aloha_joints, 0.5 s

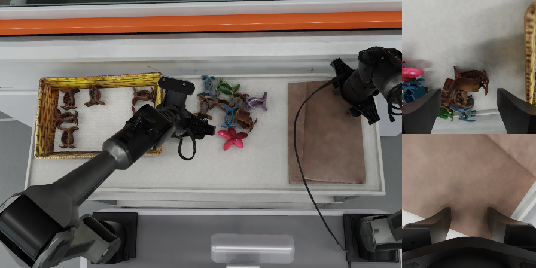R joints 5 103 -57 2 48 67, 310 -270 -59, 4 2 -100, 90 44 5, 51. L joints -37 88 -48 5 35 -25, 262 106 -9, 32 -17 -93, 30 95 -7, 67. Camera 3 0 846, 25 8 -96, -2 -100 -9
[-0.654, 1.532, -0.843, 0.091, 0.617, -0.437, 0.78, 0.086, 1.798, -0.999, 0.032, 0.843, 1.166, 0.59]

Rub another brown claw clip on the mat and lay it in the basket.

[-0.650, 1.617, -0.821, 0.105, 0.505, -0.449, 0.79, 0.089, 1.802, -0.984, 0.018, 0.864, 1.160, 0.58]
